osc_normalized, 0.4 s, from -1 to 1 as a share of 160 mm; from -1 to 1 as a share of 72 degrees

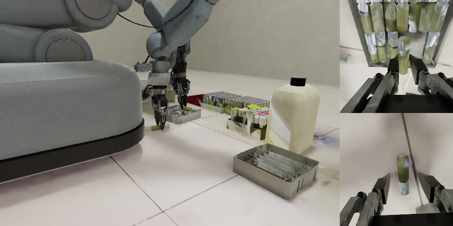R 161 -81 19, 0 1 -100, 19 98 1, 49. L 321 -18 57, 3 -17 -99, 97 24 -2, 19. Camera -275 -802 310, 53 80 -28, 83 -55 0

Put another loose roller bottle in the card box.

[-0.001, 0.003, -0.002, 0.000, 0.000, 0.000, 0.02, 0.000, 0.004, -0.004, 0.004, 0.006, 0.001, 0.86]
